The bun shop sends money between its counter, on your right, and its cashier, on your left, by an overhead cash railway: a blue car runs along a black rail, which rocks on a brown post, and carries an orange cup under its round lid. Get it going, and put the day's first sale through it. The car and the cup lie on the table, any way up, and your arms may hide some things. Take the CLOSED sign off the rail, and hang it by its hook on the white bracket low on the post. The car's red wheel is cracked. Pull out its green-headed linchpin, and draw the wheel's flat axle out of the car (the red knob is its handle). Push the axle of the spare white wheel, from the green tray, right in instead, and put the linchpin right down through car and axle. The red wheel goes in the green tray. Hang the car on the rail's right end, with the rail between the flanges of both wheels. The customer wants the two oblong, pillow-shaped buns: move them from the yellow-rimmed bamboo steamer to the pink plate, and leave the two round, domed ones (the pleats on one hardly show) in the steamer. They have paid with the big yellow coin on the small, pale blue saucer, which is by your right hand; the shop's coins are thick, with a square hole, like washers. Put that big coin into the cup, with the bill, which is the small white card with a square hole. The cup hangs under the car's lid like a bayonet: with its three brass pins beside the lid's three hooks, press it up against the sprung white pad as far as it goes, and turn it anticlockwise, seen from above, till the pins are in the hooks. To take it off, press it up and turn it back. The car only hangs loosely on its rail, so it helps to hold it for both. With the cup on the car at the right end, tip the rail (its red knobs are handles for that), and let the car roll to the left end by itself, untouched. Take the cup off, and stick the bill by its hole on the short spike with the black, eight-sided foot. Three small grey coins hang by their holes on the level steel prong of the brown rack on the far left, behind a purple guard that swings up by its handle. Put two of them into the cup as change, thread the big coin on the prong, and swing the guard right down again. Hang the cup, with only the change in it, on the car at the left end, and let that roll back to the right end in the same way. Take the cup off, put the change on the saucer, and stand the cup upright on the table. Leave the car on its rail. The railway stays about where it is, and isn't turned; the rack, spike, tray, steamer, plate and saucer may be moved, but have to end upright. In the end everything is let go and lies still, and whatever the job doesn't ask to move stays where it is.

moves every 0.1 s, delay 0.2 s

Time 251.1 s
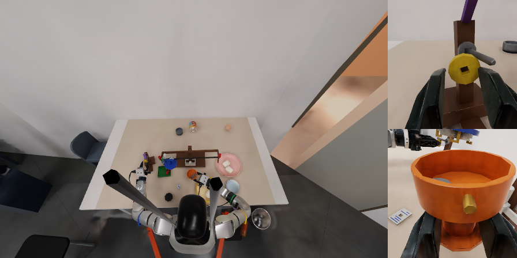C551 R498740346412509547543474586032e571728293 L414742372497492600600500503031e427725288

L505491488504495501490
L507489491505496500490
L505488493504496501490
L504489493504497501490
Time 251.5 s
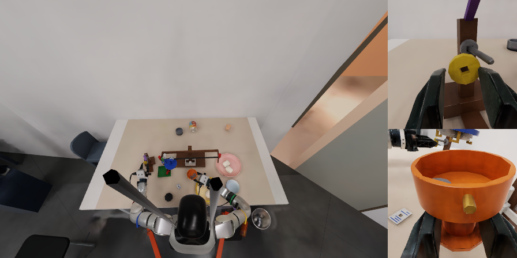C551 R498740346412509547543474586032e571728293 L415742368491492599600501509031e426724286

L504490493504497501490
L503490493504497501490
L503491495503497501490
L504498497
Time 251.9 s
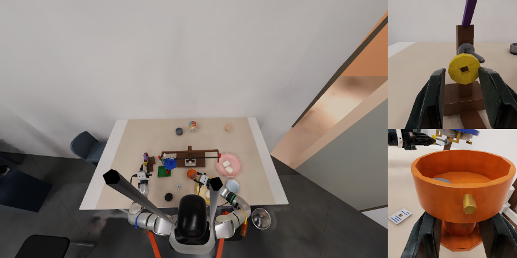C551 R498740346412509547543474586032e571728293 L415739366486488598599501515031e424722284

L502503498
L501503498
L500503499
L500503499
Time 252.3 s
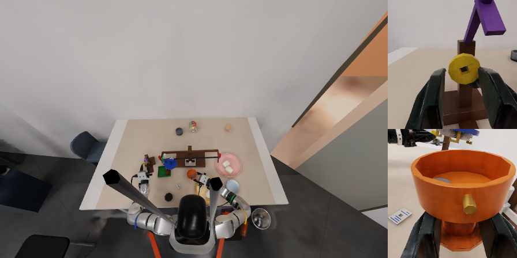C551 R498740346412509547543474586032e571728293 L416737366485486598599501516031e424721284

L500504499
L500504499
L500502500
L500502500
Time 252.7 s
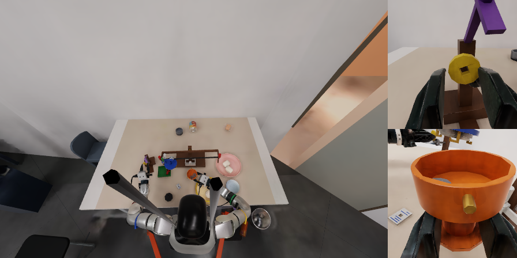C551 R498740346412509547543474586032e571728293 L416738365485487598599501516031e424721284

L501502500
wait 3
L500498496
L501495492
L503493488
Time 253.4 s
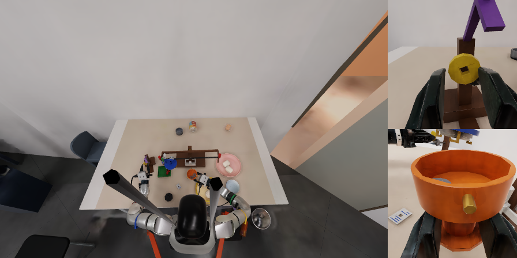C551 R498740346412509547543474586032e571728293 L416738365485487598599502516031e423721283

L506494487
L509498490501498500490
L510501493500495499490
L510504497500493499490
